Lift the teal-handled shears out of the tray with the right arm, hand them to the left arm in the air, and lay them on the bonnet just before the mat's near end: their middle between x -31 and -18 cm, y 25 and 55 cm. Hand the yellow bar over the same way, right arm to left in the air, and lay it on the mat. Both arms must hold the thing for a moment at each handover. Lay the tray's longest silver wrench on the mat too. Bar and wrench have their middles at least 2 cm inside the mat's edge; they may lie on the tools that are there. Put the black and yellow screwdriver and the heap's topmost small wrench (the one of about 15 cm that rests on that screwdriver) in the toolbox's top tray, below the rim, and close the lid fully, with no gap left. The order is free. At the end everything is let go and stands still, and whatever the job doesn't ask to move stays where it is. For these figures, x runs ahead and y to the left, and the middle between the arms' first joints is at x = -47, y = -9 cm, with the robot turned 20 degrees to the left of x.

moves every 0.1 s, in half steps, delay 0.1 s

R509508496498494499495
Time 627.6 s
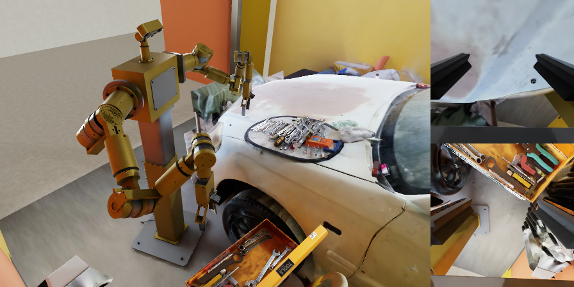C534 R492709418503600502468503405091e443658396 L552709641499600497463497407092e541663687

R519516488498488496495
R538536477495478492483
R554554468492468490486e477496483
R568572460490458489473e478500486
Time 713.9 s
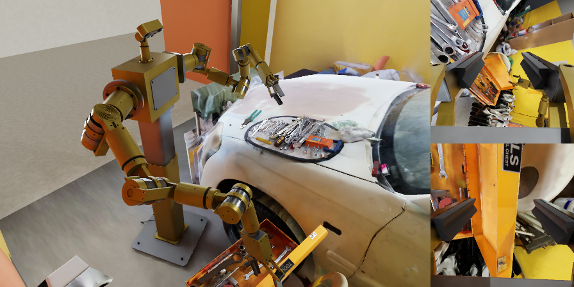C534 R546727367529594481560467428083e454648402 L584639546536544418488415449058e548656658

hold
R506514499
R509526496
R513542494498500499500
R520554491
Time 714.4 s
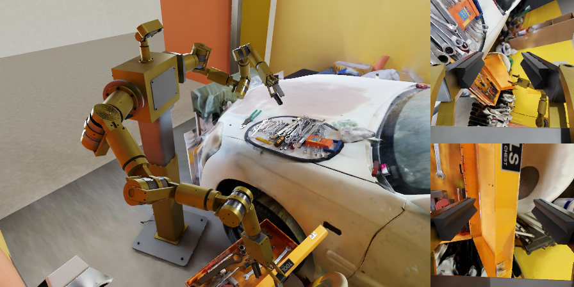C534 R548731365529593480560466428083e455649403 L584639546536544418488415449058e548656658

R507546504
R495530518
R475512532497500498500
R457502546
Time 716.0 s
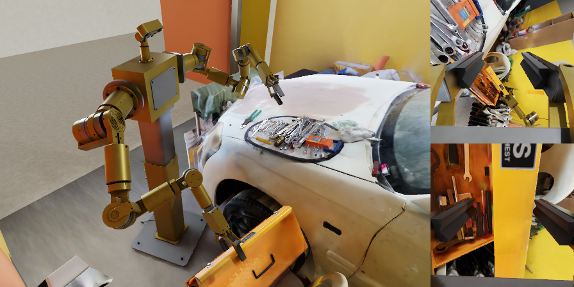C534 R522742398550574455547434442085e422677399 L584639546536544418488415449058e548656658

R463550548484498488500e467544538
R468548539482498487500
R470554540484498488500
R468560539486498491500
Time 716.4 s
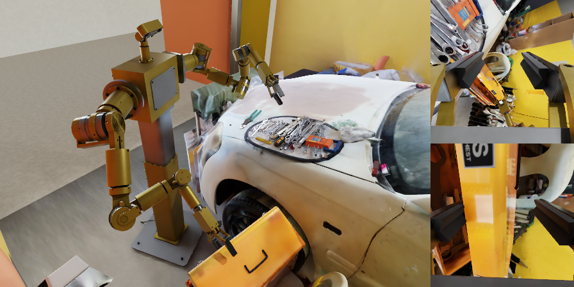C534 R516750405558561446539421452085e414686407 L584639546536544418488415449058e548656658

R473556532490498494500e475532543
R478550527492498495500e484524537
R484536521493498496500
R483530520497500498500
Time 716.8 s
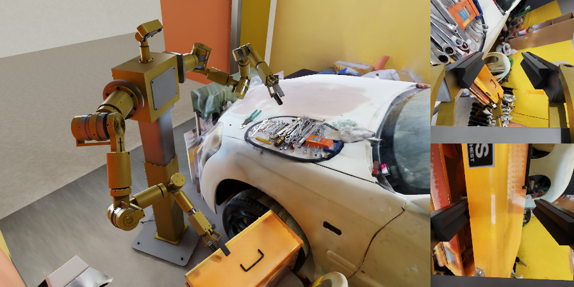C534 R511760410561553442534416459085e409693416 L584639546536544418488415449058e548656658

R483520520
R483514523
R484508521
R484506521
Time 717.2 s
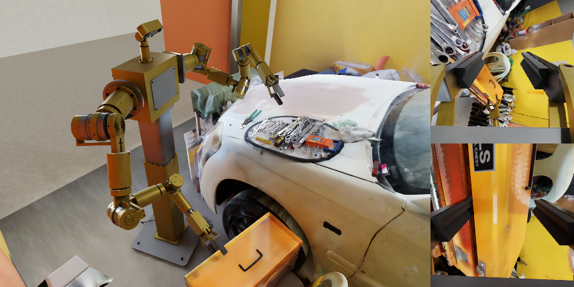C534 R509764413562552441534415460085e407696420 L584639546536544418488415449058e548656658

R484506521
R484506521
R478496527
R475486532
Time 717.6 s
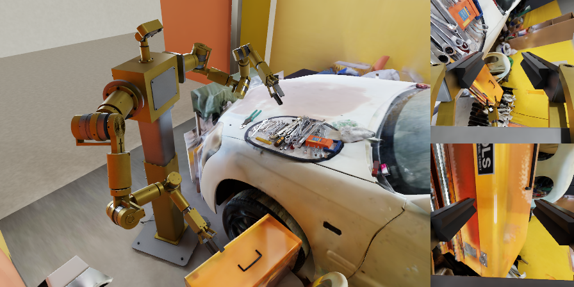C534 R505764417562552441534415460085e405697422 L584639546536544418488415449058e548656658

R468468544e500502507
R461456551e502502508
R472462544
R481476530
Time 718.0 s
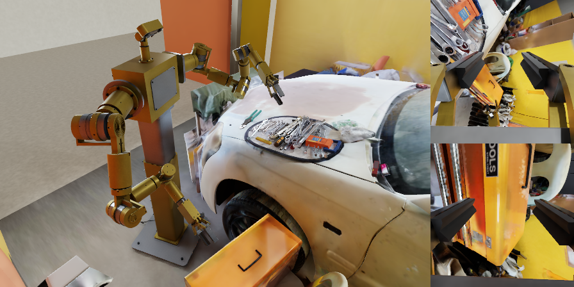C534 R498757425562552441534415460085e404698424 L584639546536544418488415449058e548656658

R492488516
R498498506
hold
hold
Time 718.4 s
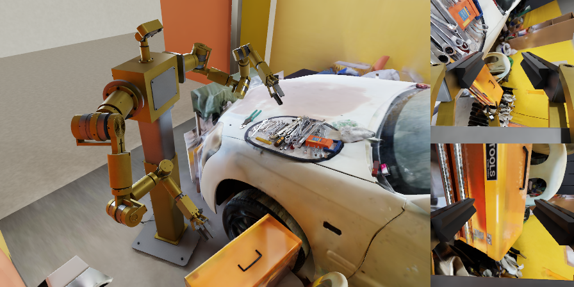C534 R497755428562552441534415460085e404698426 L584639546536544418488415449058e548656658

hold
hold
hold
hold
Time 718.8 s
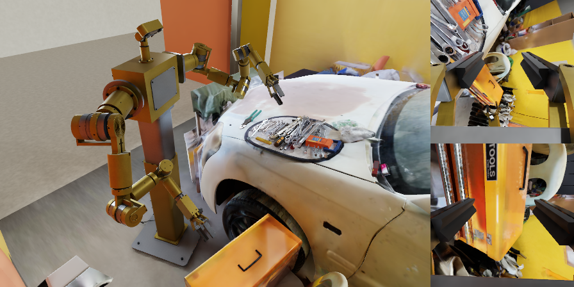C534 R497755428562552441534415460085e404698426 L584639546536544418488415449058e548656658

hold
hold
hold
hold
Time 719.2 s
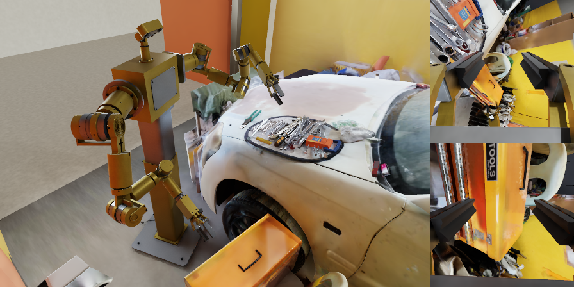C534 R497755428562552441534415460085e404698426 L584639546536544418488415449058e548656658

hold
hold
hold
hold
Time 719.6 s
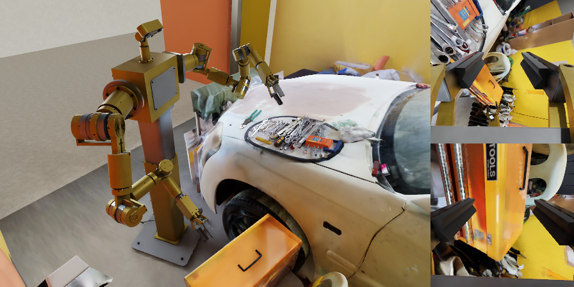C534 R497755428562552442534415460085e404698426 L584639546536544418488415449058e548656658

done
